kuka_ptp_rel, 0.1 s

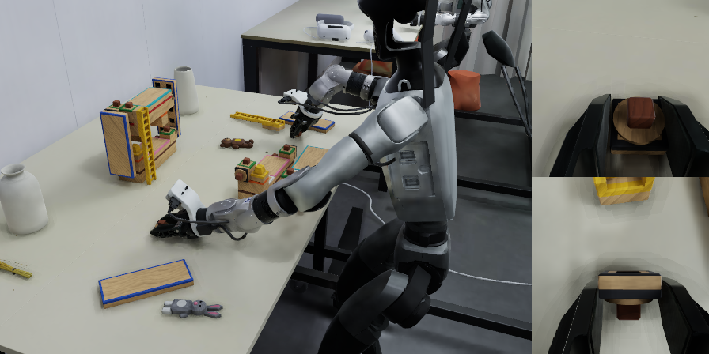R joints -36 -51 1 17 92 62 -51, 322 -301 12, 45 -20 -87, -41 -91 0, 31. L joints -59 45 -79 47 -94 -22 14, 449 245 13, 94 11 -34, 12 -99 1, 31. Camera -87 1000 638, 31 -81 -49, -93 -36 0

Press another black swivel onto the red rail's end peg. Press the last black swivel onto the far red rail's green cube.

R: PTP_REL {A1 -0.03, A2 -0.04, A3 0.01, A4 0.05, A5 -0.17, A6 0.06, A7 0.33}
R: GRIP(0.0)
L: PTP_REL {A1 0.00, A2 0.05, A3 -0.04, A4 -0.11, A5 0.00, A6 -0.01, A7 0.02}
L: GRIP(0.0)
